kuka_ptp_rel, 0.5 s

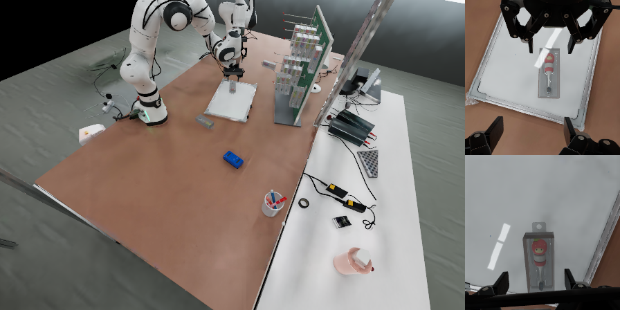R joints 24 28 35 -123 -11 154 127, 287 9 102, -8 21 -98, -88 -47 -3, 72. L joints -68 -11 13 -162 10 172 -3, 246 137 175, 17 -33 -93, -88 -47 0, 75. Camera 851 -1152 876, -24 55 -80, 88 47 6

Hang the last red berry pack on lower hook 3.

R: PTP_REL {A1 -0.09, A2 0.23, A3 0.16, A4 0.04, A5 -0.30, A6 0.15, A7 -0.04}
R: GRIP(71.8)
L: PTP_REL {A1 0.00, A2 0.00, A3 0.00, A4 0.00, A5 0.00, A6 0.20, A7 0.00}
L: GRIP(75.7)
